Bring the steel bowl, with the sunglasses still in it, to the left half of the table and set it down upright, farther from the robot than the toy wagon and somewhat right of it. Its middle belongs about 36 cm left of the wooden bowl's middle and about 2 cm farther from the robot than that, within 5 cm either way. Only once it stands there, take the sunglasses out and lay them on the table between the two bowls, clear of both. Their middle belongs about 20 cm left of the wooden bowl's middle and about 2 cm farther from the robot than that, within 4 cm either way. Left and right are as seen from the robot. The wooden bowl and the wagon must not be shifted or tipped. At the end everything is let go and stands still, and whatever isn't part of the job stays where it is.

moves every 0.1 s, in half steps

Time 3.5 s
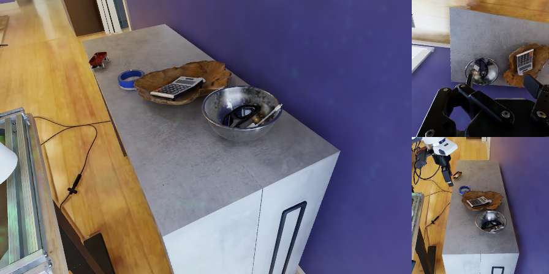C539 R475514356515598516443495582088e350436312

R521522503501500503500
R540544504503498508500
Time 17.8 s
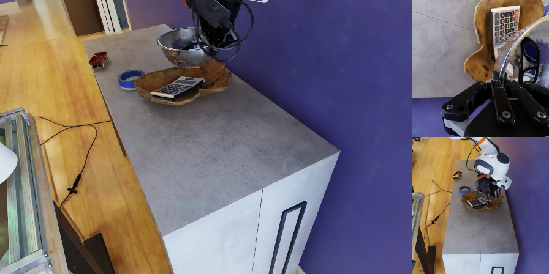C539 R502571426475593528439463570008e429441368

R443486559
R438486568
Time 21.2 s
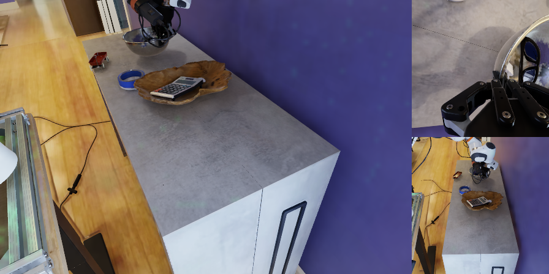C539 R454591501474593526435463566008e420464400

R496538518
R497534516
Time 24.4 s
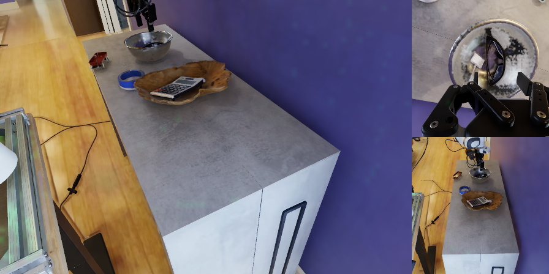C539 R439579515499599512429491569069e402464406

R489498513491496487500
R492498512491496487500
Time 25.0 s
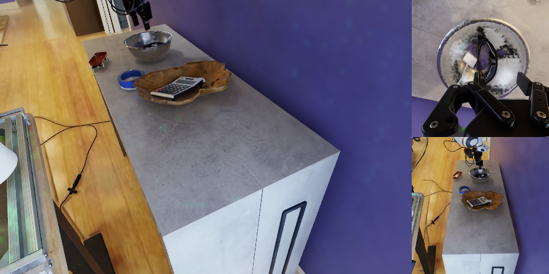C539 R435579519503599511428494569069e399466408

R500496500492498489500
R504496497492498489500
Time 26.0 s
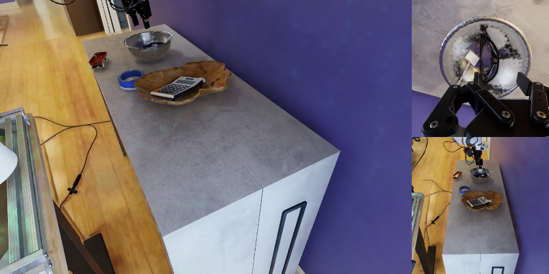C539 R435578519507599507426500568069e397468409

hold
hold
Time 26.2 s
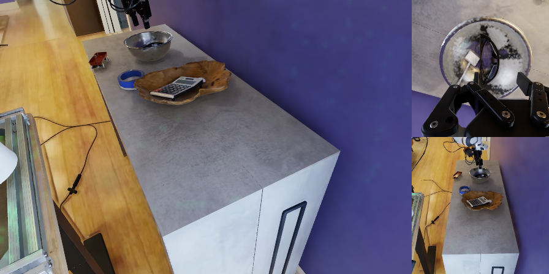C539 R435579519507599507426500568069e397468409

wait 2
R503528495502496501500
R505558489502490501500
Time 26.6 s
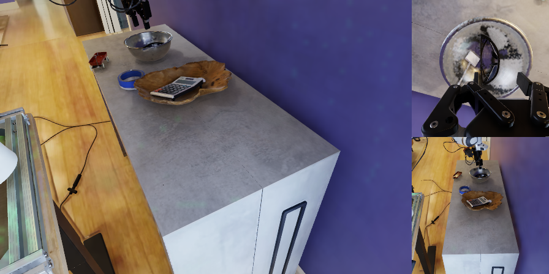C539 R436580518507600507426501568069e397468409

R507556490502490501500
R507572495502490501500
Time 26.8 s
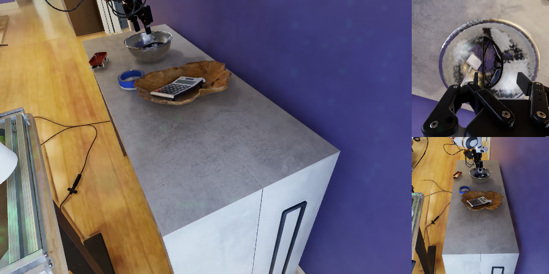C539 R436584518508600506426502567069e397470410

R506580501504492502500
R504562506505492503500
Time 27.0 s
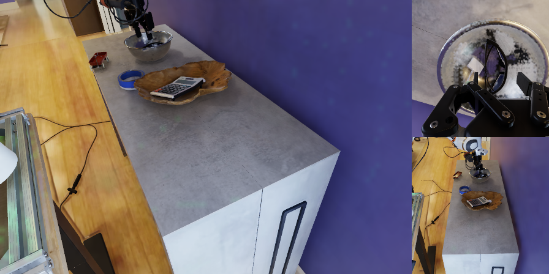C539 R437590516508600505425503566069e397473411

R504562511505492503500
R504560515505494503500
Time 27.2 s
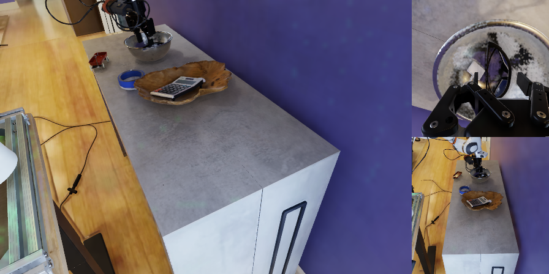C539 R437595516508600505425503566069e398476412

R505554518507494503500
R504548520507494503500
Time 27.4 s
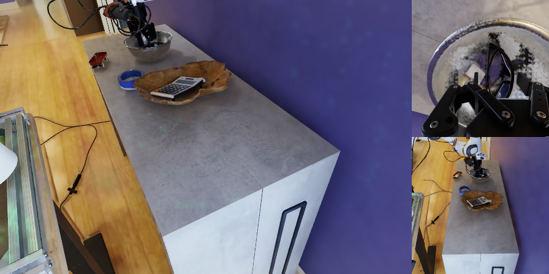C539 R437599516508600505425503566069e398478413

R503534517507494503500
R503522517507494503500
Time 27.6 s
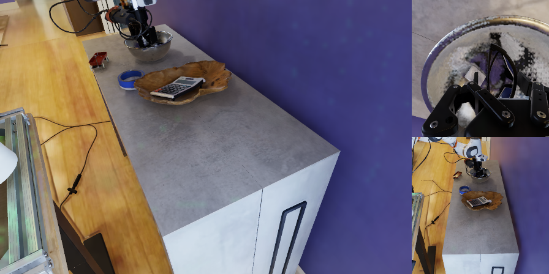C539 R437602516508600505425503566069e398480414

R501510516507494503500
R499504515506494505500
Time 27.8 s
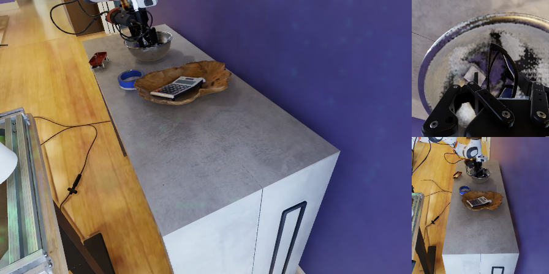C539 R438603517509599505425503566069e399481414

R498502513506494505500
R499502511505496504500
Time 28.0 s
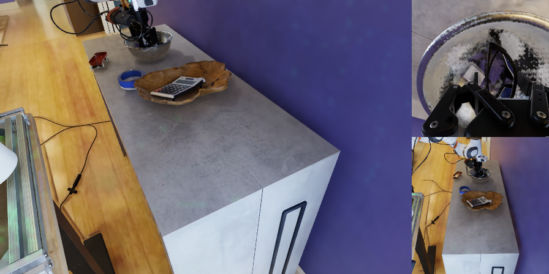C539 R438603517509599505425503566069e399482414

R500502509505496504500
R498502508505496504500
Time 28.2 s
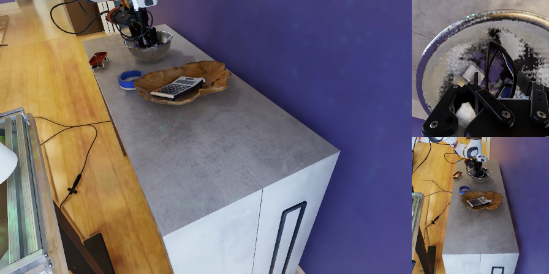C539 R438603518508600506424502565069e399482414

R499502506505496504460
R499502506504496502460
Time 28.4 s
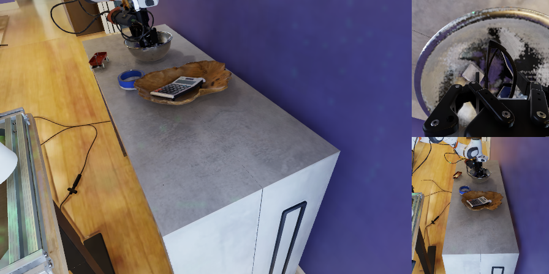C539 R438603518507600507424501564060e400482414

R498500504504498502460
R496500503502500501460
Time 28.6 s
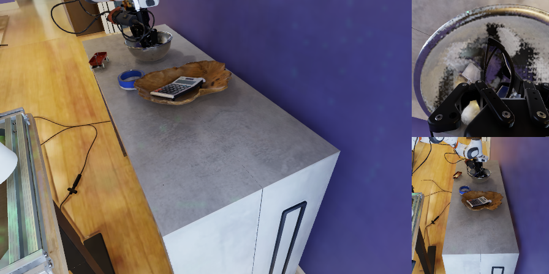C539 R438603518507599508423501564050e400482414

R496500500502500501460
R496500498500500500460
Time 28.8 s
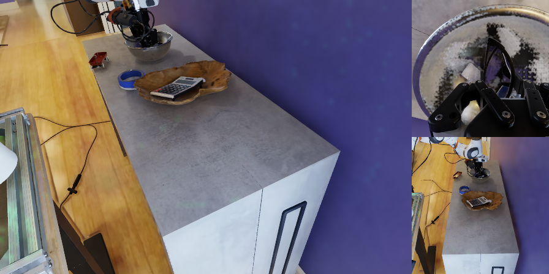C539 R438603519507599508423500564050e400482414

R496500498500500500460
hold
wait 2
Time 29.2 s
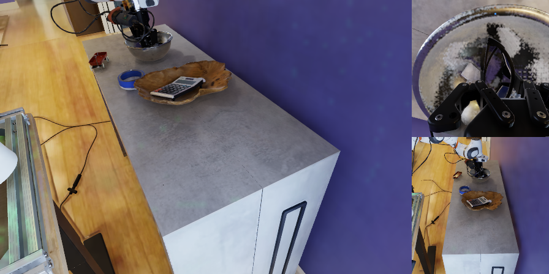C539 R438603519507599508423500564050e400482414

hold
R497498496
R497496496
R498478495
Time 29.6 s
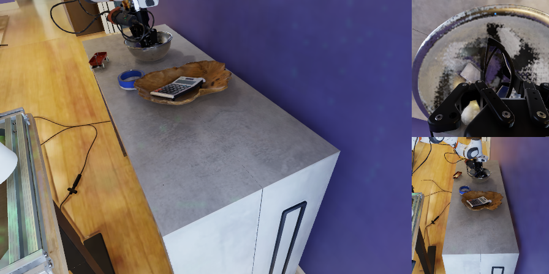C539 R437603519507599508423500564050e400482414

R497460492
R502430487
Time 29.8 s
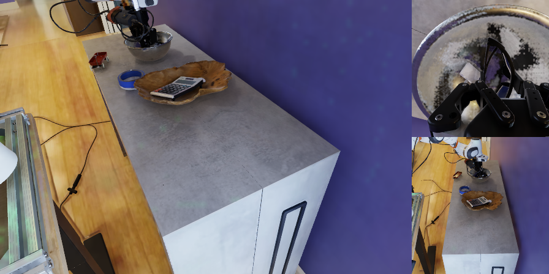C539 R437602519507599509423500564050e400481414

R505404480
R508378470
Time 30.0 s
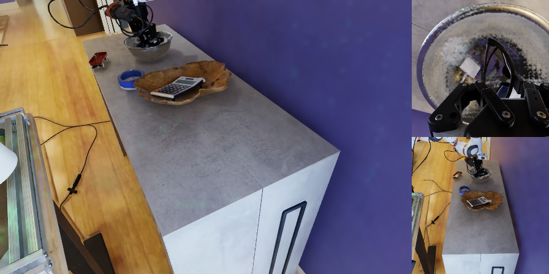C539 R437596520507599510423499564050e400478413

R511364459
R506396459493502501490
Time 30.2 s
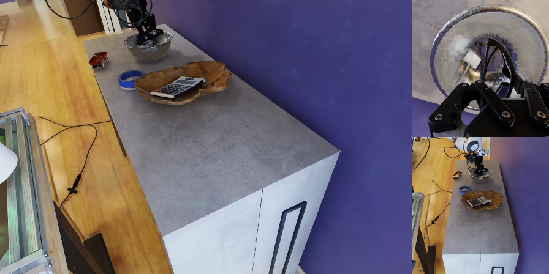C539 R438587520507599511423498564050e399472411

R504432460493500501490
R501468465493500501490
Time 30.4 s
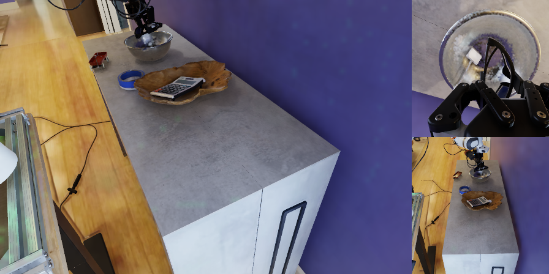C539 R438582519506599511423498564050e399468409

R501488470492500498490
R501494474492500498490
